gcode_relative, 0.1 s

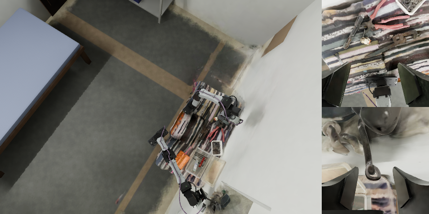R 612 -292 241, 86 36 -37, 24 -91 -34, 64. L 276 274 316, 49 -1 -87, 0 -100 1, 87. Camera 112 -297 1806, -17 16 -97, 68 73 0

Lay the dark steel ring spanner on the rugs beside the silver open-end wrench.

T1 G91 G1 X0.0 Y0.0 Z0.0 A0.0 B0.0 C0.0 S63.8
